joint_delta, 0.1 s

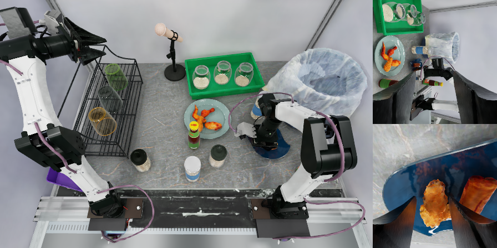R joints 5 100 58 -54 -5 -82, 258 -303 27, -10 7 -99, 99 -5 -10, 44. L joints 21 107 128 -60 61 -39, 422 301 419, 67 -68 -30, 1 -39 92, 48. Camera -115 15 860, 50 3 -87, 1 -100 -3

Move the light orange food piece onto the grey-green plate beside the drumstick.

R494507491528496499499 L500500500500500500499
